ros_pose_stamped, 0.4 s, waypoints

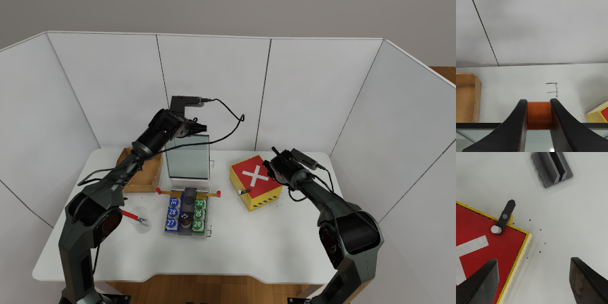R 395 -259 196, 37 -24 -90, -62 -78 -5, 59. L 500 97 343, 69 -3 -72, -4 -100 0, 18. Camera -103 -45 923, 65 -1 -76, 1 -100 2
right_pose: {position: {x: 0.3953, y: -0.2588, z: 0.1957}, orientation: {x: 0.918, y: -0.327, z: 0.220, w: 0.052}}
right_gripper: {position: 0.0589}
left_pose: {position: {x: 0.4998, y: 0.0968, z: 0.3425}, orientation: {x: 0.928, y: -0.019, z: 0.372, w: 0.009}}
left_gripper: {position: 0.0179}

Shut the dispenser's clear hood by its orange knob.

right_pose: {position: {x: 0.3953, y: -0.2586, z: 0.1957}, orientation: {x: 0.918, y: -0.327, z: 0.220, w: 0.051}}
right_gripper: {position: 0.0595}
left_pose: {position: {x: 0.3518, y: 0.1019, z: 0.3286}, orientation: {x: 0.948, y: -0.020, z: 0.317, w: 0.006}}
left_gripper: {position: 0.0000}
